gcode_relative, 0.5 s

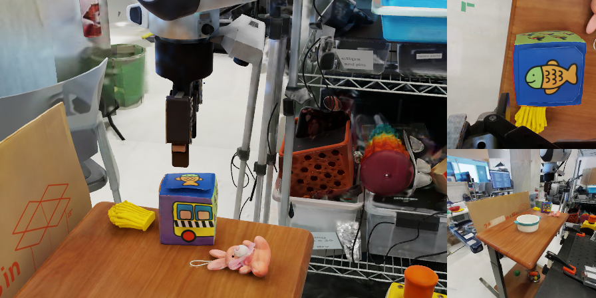R 581 -292 129, 2 1 -100, -25 97 0, 88. Camera 294 422 502, 28 -86 -43, -95 -31 0

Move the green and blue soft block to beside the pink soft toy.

G91 G1 X0.4 Y-0.3 Z-1.6 A0.1 B-0.1 C0.0 S87.7
